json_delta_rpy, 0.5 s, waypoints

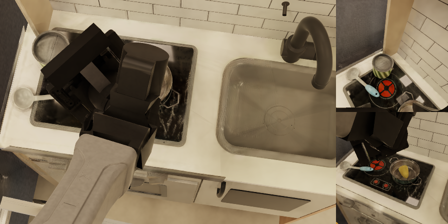R 363 33 116, 60 58 -56, 76 -64 15, 73. Camera 98 -115 876, 29 4 -96, 14 -99 0

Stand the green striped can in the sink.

{"arm": {"position": {"x": 30.0, "y": 59.2, "z": -47.2}, "rotation": {"roll": 12.3, "pitch": 0.5, "yaw": 0.5}, "grip": 1.00}}
